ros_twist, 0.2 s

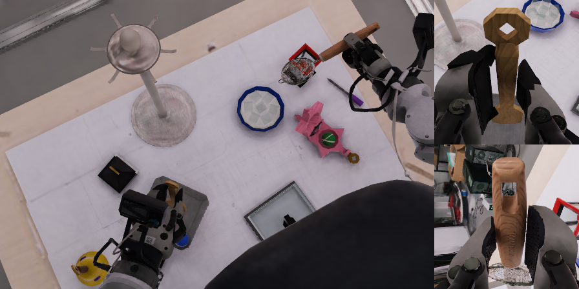R 439 -372 214, 91 -1 -41, -39 -35 -85, 23. L 327 55 232, 64 -67 -39, -71 -70 3, 14. Camera 195 35 1134, 19 -10 -98, -45 -89 0

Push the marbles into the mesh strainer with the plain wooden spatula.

right_twist: {linear: {x: -0.090, y: 0.112, z: -0.020}, angular: {x: 0.06, y: 0.24, z: 0.20}}
right_gripper: {position: 0.008}
left_twist: {linear: {x: 0.006, y: 0.019, z: -0.002}, angular: {x: 0.06, y: 0.06, z: 0.38}}
left_gripper: {position: 0.000}
